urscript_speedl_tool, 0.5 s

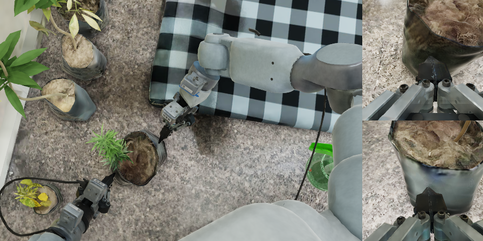R -56 1246 231, -49 64 -60, -77 1 64, 0. L -178 1244 139, 38 65 66, 86 1 -50, 0. Camera 1329, 0 97 23, 100 0 0

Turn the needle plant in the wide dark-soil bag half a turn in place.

speedl(in_tool([0.002, 0.095, 0.005, 0.11, -0.02, -0.10]), a=5) # right
rq_move(255) # right
speedl(in_tool([-0.005, 0.093, -0.004, 0.07, 0.01, -0.05]), a=5) # left
rq_move(255) # left
